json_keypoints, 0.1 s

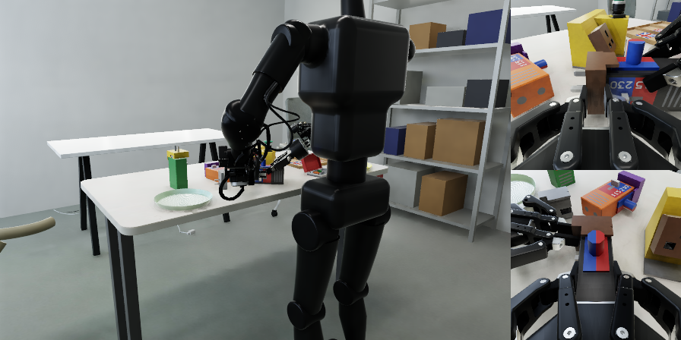R 316 60 54, 54 61 -58, 75 -66 -1, 45. L 332 137 44, 73 -64 -24, -66 -75 0, 22. Camera -728 878 369, 79 -57 -23, -59 -81 0
{"right": {"points": [251.7, -13.1, 124.0, 291.7, 81.5, 54.0, 340.5, 38.2, 53.6]}, "left": {"points": [244.4, 213.7, 73.1, 318.2, 121.2, 44.3, 345.7, 152.4, 44.5]}}

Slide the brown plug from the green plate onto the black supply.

{"right": {"points": [250.1, -11.4, 124.1, 305.6, 69.2, 53.9, 320.7, 56.1, 53.7]}, "left": {"points": [246.0, 210.6, 73.1, 326.9, 126.1, 44.5, 340.1, 141.1, 44.5]}}
